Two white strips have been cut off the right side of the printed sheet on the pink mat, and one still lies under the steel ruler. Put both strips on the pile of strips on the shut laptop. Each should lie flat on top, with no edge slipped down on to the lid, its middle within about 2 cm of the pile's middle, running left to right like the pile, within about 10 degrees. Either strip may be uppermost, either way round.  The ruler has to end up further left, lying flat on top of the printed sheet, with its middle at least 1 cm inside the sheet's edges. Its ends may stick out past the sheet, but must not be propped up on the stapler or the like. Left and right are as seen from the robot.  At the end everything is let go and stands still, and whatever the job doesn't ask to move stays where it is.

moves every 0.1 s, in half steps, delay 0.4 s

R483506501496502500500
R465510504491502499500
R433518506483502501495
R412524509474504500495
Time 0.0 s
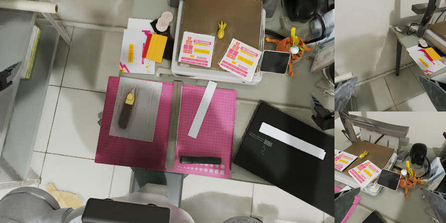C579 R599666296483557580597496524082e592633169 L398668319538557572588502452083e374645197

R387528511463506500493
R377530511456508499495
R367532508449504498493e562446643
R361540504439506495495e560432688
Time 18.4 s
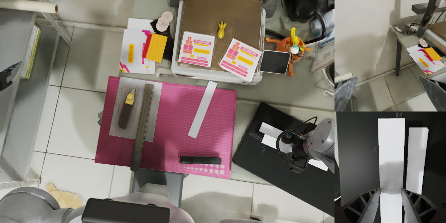C579 R595716263501600501541499591025e596589217 L398668319538557572588502452083e374645197

R501538497
R500520496
R499508498499502498514
R500504500501502497514
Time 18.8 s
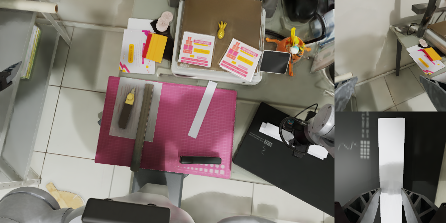C579 R600724272500600501542499591025e602601221 L398668319538557572588502452083e374645197

R498502501500500500509
hold
hold
hold
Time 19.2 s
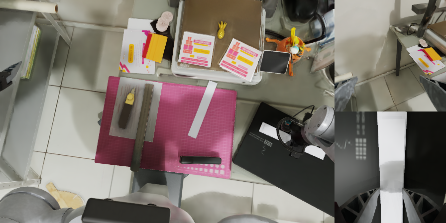C579 R601729272500600500543500590032e603605222 L398668319538557572588502452083e374645197

hold
R500482500
R498462501
R478436514502514499500
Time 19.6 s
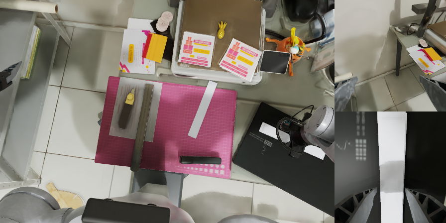C579 R600729272500600500543500590037e603605222 L398668319538557572588502452083e374645197

R457420522502528499500
R426440536502544499500
R406468544502558499500
R393492541503560503500
R397504533502560504500e512556528
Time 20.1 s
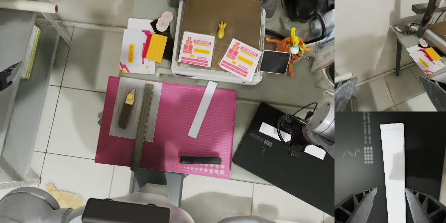C579 R597721272500600499551501586037e602602220 L398668319538557572588502452083e374645197

R400510525499562507500e488496568
R406510524496570500500e465450608
R395508529495580498500e448438628
R385508531491590495500e434442641
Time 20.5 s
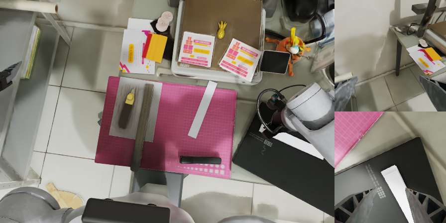C579 R582714281503600501579497561037e604608218 L398668319538557572588502452083e374645197

R374510531489596494500e420454651
R363512530488598492500e413476649
R364514527488586492500e418500635
R369514523489568494500e443544607
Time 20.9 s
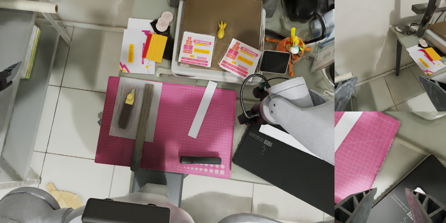C579 R565714288496600504597503525037e600605231 L398668319538557572588502452083e374645197

R400512516492528497500e472562566
R433512511497504503500
R469508504
R489502500e500516504
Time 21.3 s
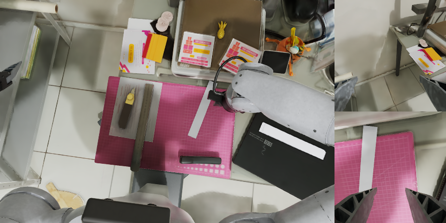C579 R543714296500600503595501469037e590602251 L398668319538557572588502452083e374645197

Re504514500
hold
hold
hold
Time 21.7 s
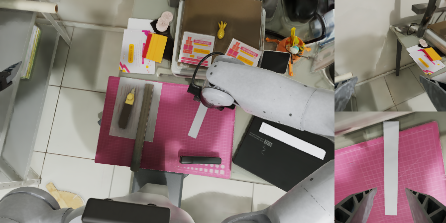C579 R532716298500600501593500462037e586609259 L398668319538557572588502452083e374645197

hold
R498524501
R498546501
R498568494
R498580494e499574513
R497570493e504576505
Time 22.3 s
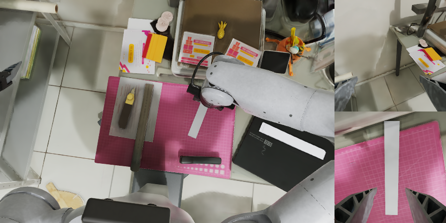C579 R532717299500600501592501462037e586611259 L398668319538557572588502452083e374645197

R497556488494502502500
R500534494
R497522497
R497512499e506528493
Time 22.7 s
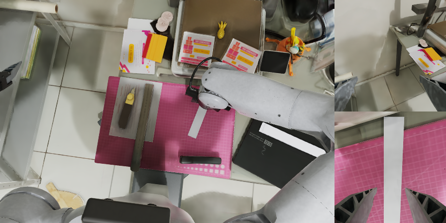C579 R532729300500600502593500463037e585619262 L398668319538557572588502452083e374645197

R499506498e511530489
R501506493498502501487
R501506493498502501487
R498506494500500500482
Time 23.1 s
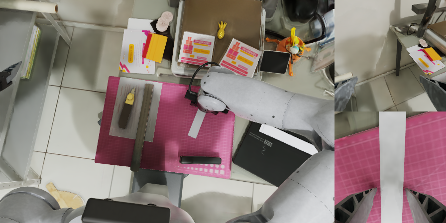C579 R532735299500600500593500462037e585625262 L398668319538557572588502452083e374645197

R498506494500500500487
R498504494498500501487e507522491
R498500494498500501487e510524487
R498502494
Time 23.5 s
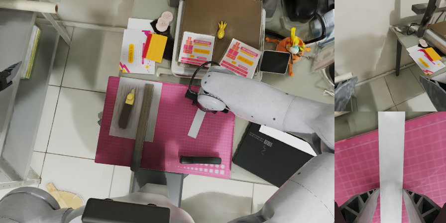C579 R532735299500600501593500462028e586628261 L398668319538557572588502452083e374645197

R500502496
R498502496
R498502496
hold
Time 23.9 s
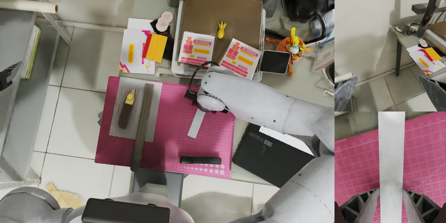C579 R532735299500600501593500462028e587631260 L398668319538557572588502452083e374645197

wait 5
R496498484
R490494472
R488468466
R486444467
R495410483503488501490e528476469
R505388496503474501490e531466461
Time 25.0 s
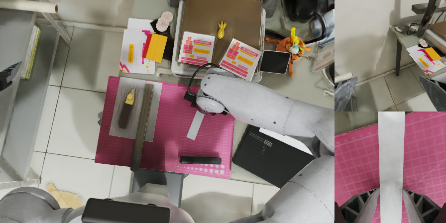C579 R531735297500600500593500462028e588631259 L398668319538557572588502452083e374645197

R549416488505458502490
R590452471504446500490
R609480456500444500490
R606492458503442501490
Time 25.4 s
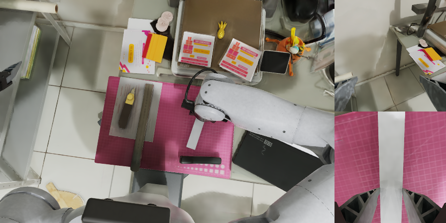C579 R529725289501600498594499466028e591628255 L398668319538557572588502452083e374645197

R603498456501442502490
R612496453499448498490
R560498472500472500490
R579488475504452498490e493396462
